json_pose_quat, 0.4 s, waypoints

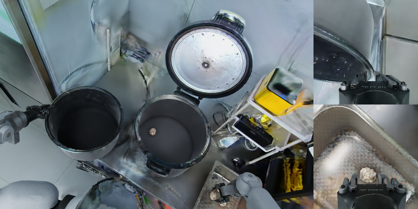R 266 -509 28, -5 10 -99, 92 38 0, 49. L 422 446 223, 78 -15 -61, 10 99 -12, 18. Camera -1 -4 1196, 53 -5 -85, 22 -96 19
{"right": {"position": [0.266, -0.509, 0.028], "rotation": [0.047, -0.556, -0.829, -0.029], "gripper": 0.049}, "left": {"position": [0.422, 0.446, 0.223], "rotation": [0.435, 0.018, 0.897, -0.077], "gripper": 0.018}}

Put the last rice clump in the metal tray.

{"right": {"position": [0.304, -0.472, 0.163], "rotation": [0.052, -0.558, -0.828, -0.036], "gripper": 0.056}, "left": {"position": [0.421, 0.446, 0.221], "rotation": [0.430, 0.016, 0.900, -0.077], "gripper": 0.000}}
